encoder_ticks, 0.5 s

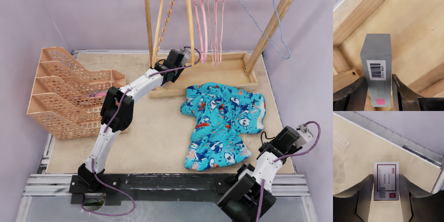R joints -45 46 15 -8 15 11, 142 -501 62, 34 -71 -62, -89 -45 3, 36. L joints -37 139 121 -27 -17 10, 527 -17 101, 73 -17 -66, -49 -81 -33, 34. Camera -159 6 953, 48 0 -88, 0 -100 0
1532,2575,2214,1952,2220,2168,36,1627,3625,3430,1746,1850,2163,34

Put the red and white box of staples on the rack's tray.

1443,2503,2340,1843,1998,2020,0,1668,3720,3526,1731,1951,2125,0
